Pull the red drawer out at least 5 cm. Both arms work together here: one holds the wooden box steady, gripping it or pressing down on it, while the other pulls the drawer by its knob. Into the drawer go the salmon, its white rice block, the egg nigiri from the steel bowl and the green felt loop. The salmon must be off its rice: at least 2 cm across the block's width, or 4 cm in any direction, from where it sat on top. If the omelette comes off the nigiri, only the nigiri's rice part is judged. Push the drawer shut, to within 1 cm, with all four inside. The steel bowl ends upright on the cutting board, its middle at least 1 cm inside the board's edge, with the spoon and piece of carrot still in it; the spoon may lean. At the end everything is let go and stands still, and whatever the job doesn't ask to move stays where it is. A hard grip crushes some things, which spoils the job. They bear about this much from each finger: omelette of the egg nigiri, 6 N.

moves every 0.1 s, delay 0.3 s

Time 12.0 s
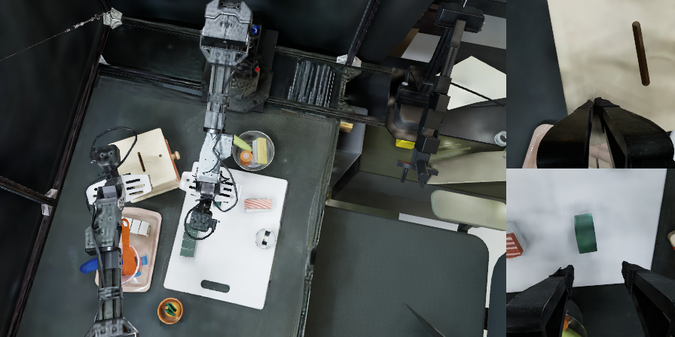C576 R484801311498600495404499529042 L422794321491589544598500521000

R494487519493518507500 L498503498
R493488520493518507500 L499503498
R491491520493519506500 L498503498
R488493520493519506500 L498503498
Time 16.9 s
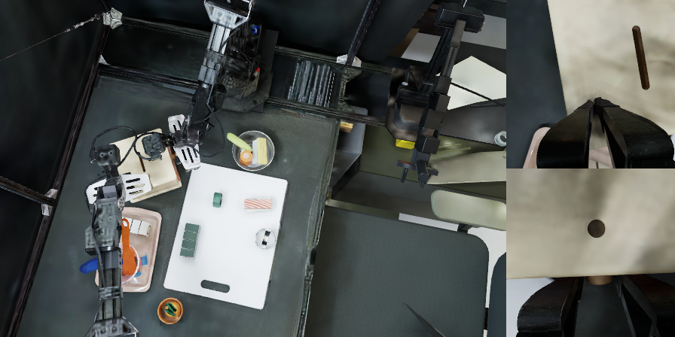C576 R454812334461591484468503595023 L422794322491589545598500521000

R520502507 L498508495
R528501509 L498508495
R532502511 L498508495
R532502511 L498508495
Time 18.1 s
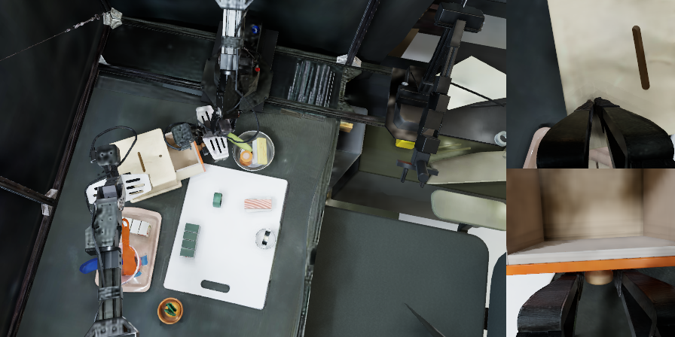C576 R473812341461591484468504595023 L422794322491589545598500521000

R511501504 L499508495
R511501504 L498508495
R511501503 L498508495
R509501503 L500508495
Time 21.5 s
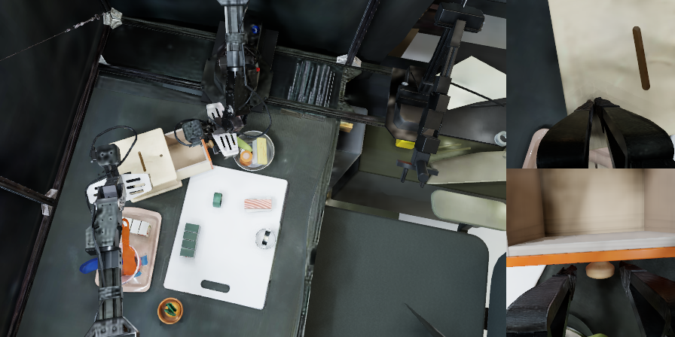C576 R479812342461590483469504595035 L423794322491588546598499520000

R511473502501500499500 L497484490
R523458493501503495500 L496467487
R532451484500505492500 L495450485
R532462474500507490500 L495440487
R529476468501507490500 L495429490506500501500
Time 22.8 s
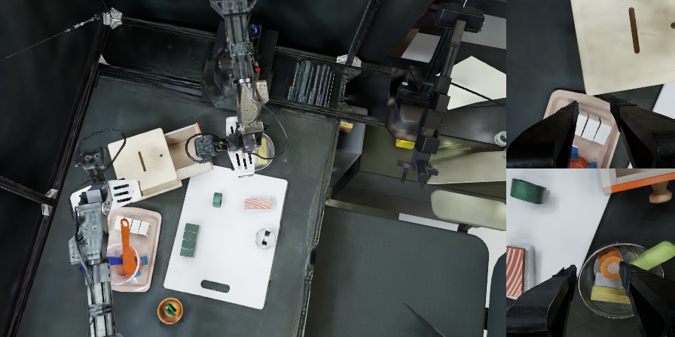C576 R496794325478597492485505599035 L421775311492592538598500521027

R519505466501507493500 L495465463505501501500
R518507468501506493500 L495466462505500501500
R517507473500505494500 L495469463505500501500
R515508478500504495500 L497473466505500501500
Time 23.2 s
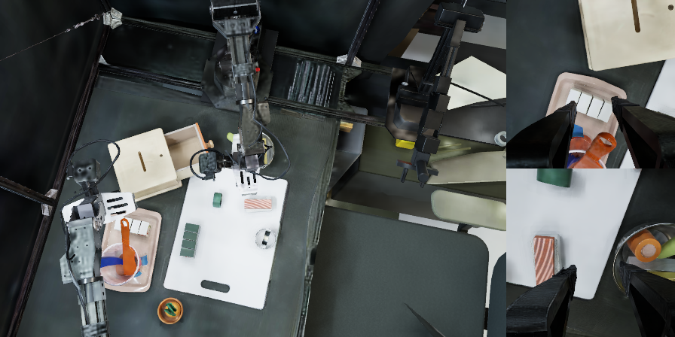C576 R501795315485599495493504600035 L420769302492592538598500521029

R512505482500503496500 L496476473505500501500
R511505483499503497500 L498479484504500501500
R511505485499502497500 L498483492504500501500
R511504487499502497500 L500484496504500501500
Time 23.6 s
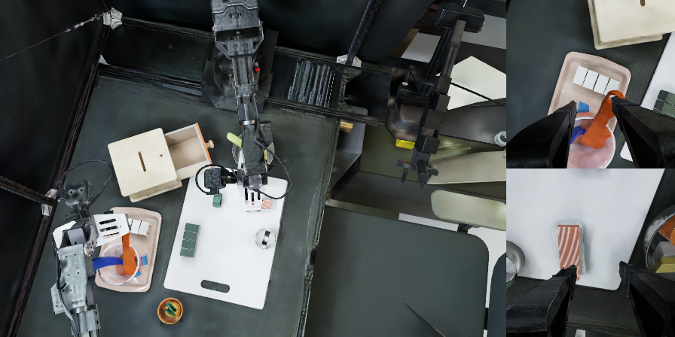C576 R506799308491600498499502600035 L419764290492592539598500521029

R509503489 L500484497504500501500
R508502490 L500484497504501501500
R509502490499501498500 L499484497504500501500
R510501490 L500484497504500501500
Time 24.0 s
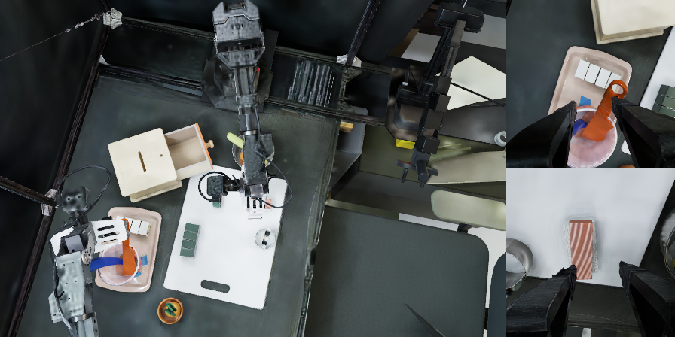C576 R508802304494600499502502600035 L419764288492592539598500521029

R510501491499501498500 L500484497504500501500
R509499492 L499484497504500501500
R508498494 L499484498504500501500
R506496495 L499484498504500501500
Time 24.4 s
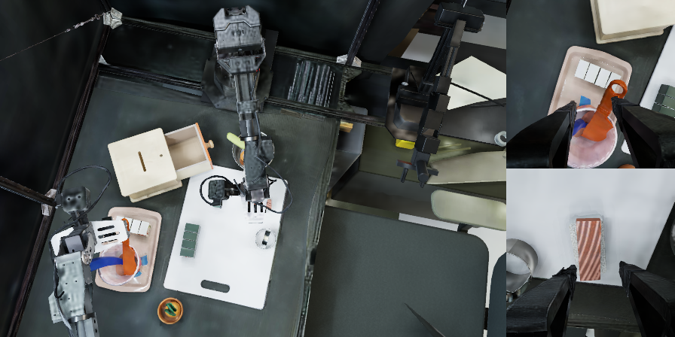C576 R509804302495600499503501600035 L419764288492592539598500521029

R506497496 L500484498504500501500
R506496497 L500483498504500501500
R506496496 L500484498504500501500
R505496496 L500484497504500501500
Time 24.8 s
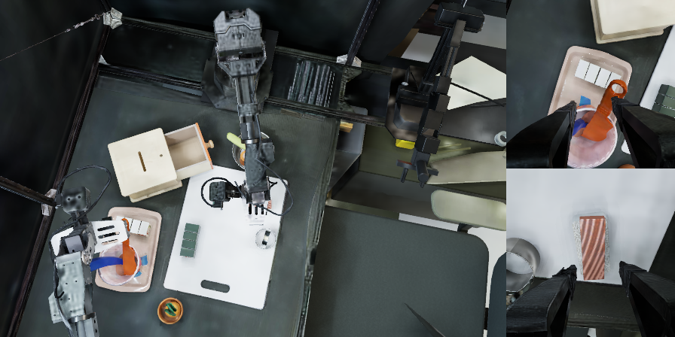C576 R509805301495600499504501600035 L419764288492592539598500521029

R506496496 L500484498504500501500
R506496497 L499484498504500501500
R506496496 L500484498504501501500
R506496497 L500484498504500501500
R505496496 L499484498504500501500
R506496497 L499484498504500501500
R506496497 L499484498504500501500
R506496497 L499484497504500501500
R506496497 L499484498504500501500
R506496497 L500484498504500501500
R505496497 L500484498504500501500
R503497498 L500484498504500501500
R504496497 L499484498504500501500
R503497498 L499484498504500501500
R503497498 L500484498504500501500
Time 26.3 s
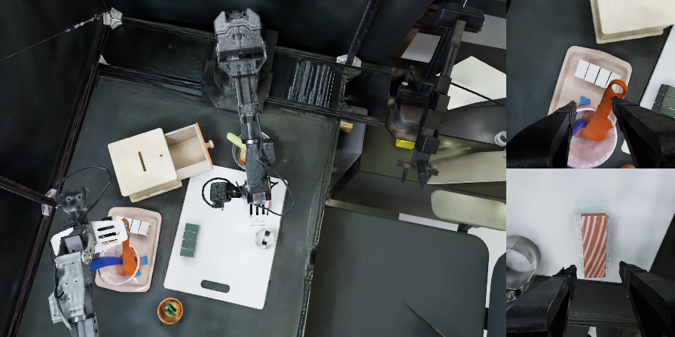C576 R510804301496600499504501600035 L419764288492592539598500521029

R503497498 L499484498504500501500
R503497498 L500484498504500501500
R503498498 L500484498504500501500
R503497498 L499484498504500501500
R503497498 L499484498504500501500
R503497498 L499484498504500501500
R503497498 L500484498504500501500
R502497498 L499484498504500501500
R503498499 L499484498504500501500
R503498499 L500484498504500501500
R502498499 L499482498504500501500
R502498498 L499484498504500501500
R502498499 L500483498504500501500
R502498499 L499484498504500501500
R501498499 L500483498504500501500
R502498499 L499484498504500501500
R502498499 L500483498504500501500
R503505499499500499495 L499484498504500501500
R503513499499500499495 L499484498504500501500
R503519500 L500484498504500501500
R503523503 L499484498504500501500
R503521503 L499484498504500501500
R502518503 L499483498504500501500
R502511503 L499483498504500501500
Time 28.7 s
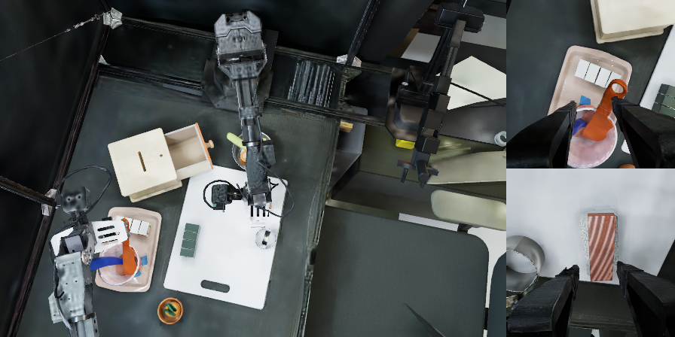C576 R511808299497600497504503600031 L419764288492592539598500521029

R501510503 L499483498504500501500
R501512504 L499484498504500501500
R502514504 L499483498504500501500
R502510503 L499484498504500501500
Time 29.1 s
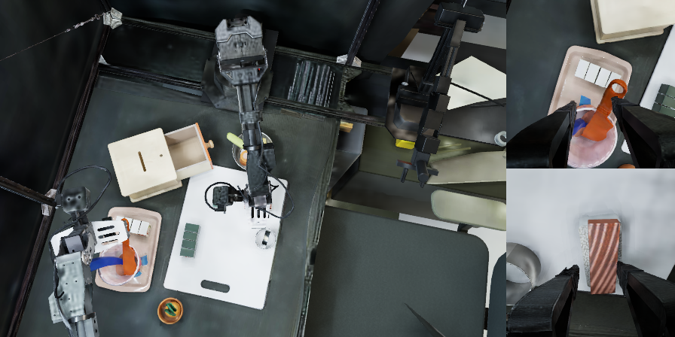C576 R511812299497600497504503600031 L419764288492592539598500521029

R501509504 L499483498504500501500
R501510503 L499483498504500501500
R501513504 L499483498504500501500
R501513503 L499483498504500501500
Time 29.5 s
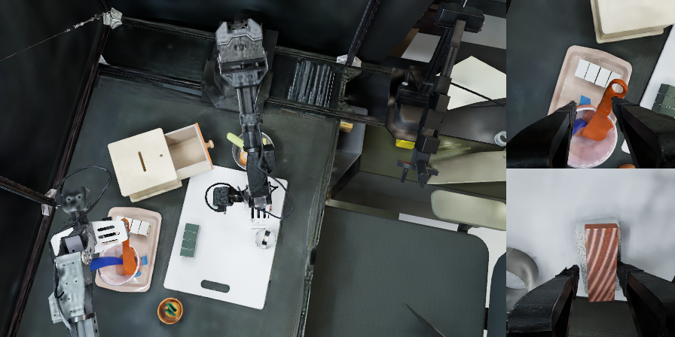C576 R511815299497600497504503600031 L419764288492592539598500521029

R501512503 L500483498504500501500
R501511502 L499483498504500501500
R501512503502500500481 L499483498504500501500
R502512503502499501481 L500483498504500501500
R502511504501499500487 L499483499504500501500
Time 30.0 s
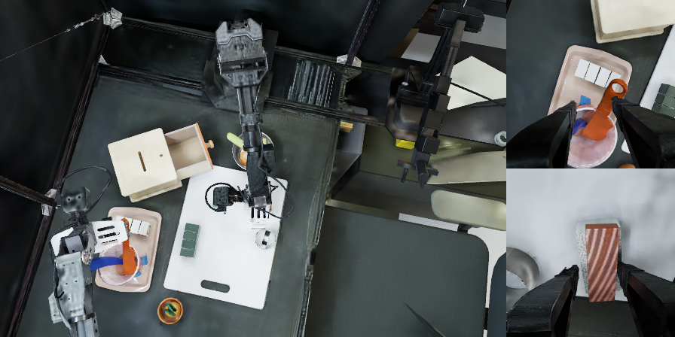C576 R511815299497600496504504600032 L419764288492592539598500521029

R501511503501499500490 L499483498504500501500
R501510502501500500490 L500484498504500501500
R502509502501500500490 L499483498504500501500
R501511503 L499483499504500501500
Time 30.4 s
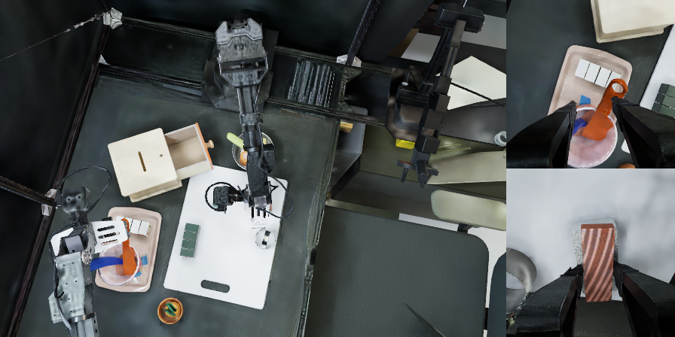C576 R511815300497600497504503600024 L419764288492592539598500521029

R501510503 L500483499504500501500
R501510503 L499484499504500501500
R501510502 L499483499505500501500
R501510503 L499483499505500501500
R501510503 L499483498504500501500
R501510503 L500484497504500501500
R501511503 L499484497504500501500
R501510502 L500484498504500501500
R501510503 L499484498504500501500
R501510503 L500483498504500501500
R501510502 L500485498503500501500
R501510503 L500484498504500501500
R500510503 L500483498504500501500
R500510503 L499483499504500501500
R501510503 L500483498504500501500
R501508500499499500490 L500483498504500501500
R500507497497499500490 L500484499504500501500
R500507496492499501490 L500483498504500501500
R500507495488499501490 L500483498504500501500
R499507496484500501490 L499483499504500501500
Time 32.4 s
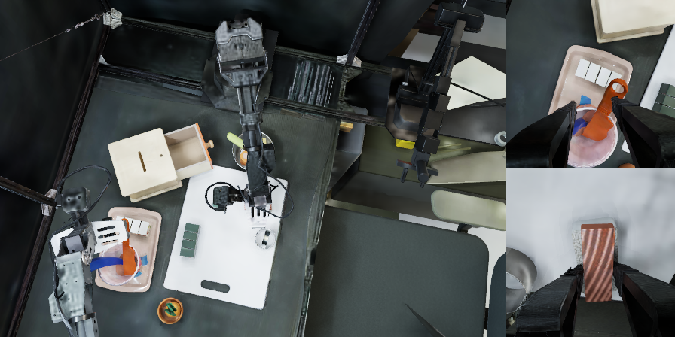C576 R511815300497600496504504600024 L418764288492592539598500521029

R499506498482500500490 L500483499505500501500
R499507500481500500490 L500483498504500501500
R499508502481499500490 L500483498504500501500
R500507504481499501490 L499484498504500501500
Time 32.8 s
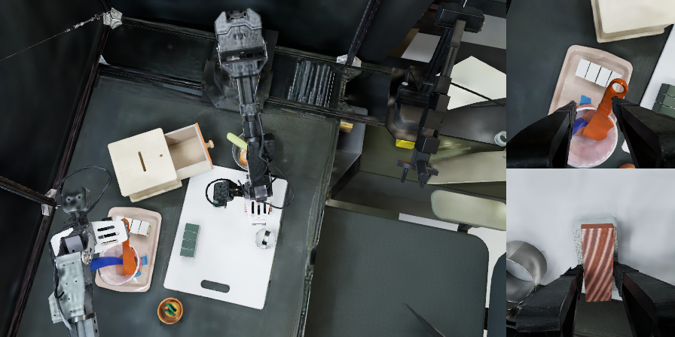C576 R511813298496598481504519598024 L418764288492592539598500521029

R500507506482498501490 L500483498504501501500
R500508506489498501490 L500483498504500501500
R500509507496497501490 L500484498504500501500
R499498508 L499484498504500501500
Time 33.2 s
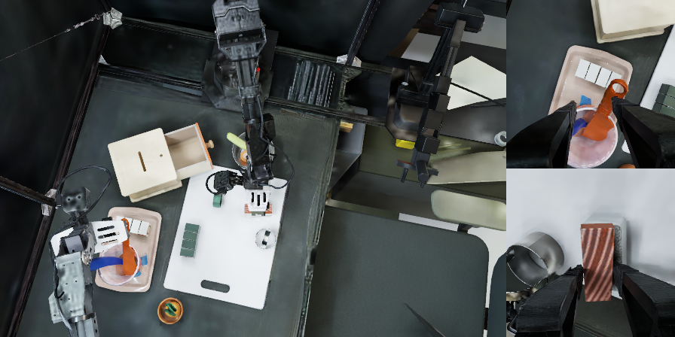C576 R511811297496590456506544590024 L418764288492592539598500521029

R500485509503499501490 L499483498504500501500
R500474509 L500484498504500501500
R501465505 L500483498504500501500
R502473501 L500484498504500501500
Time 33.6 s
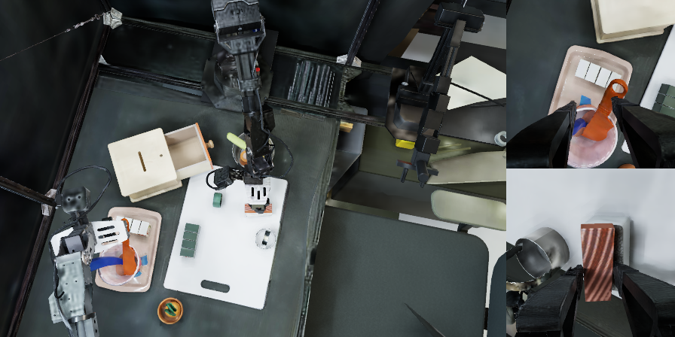C576 R511810298497587450504550586024 L419764288492592539598500521029

R502486500 L500484498504500501500
R502494499 L500484498504500501500
R502496498 L500484498504500501500
R502496498 L500484499504500501500
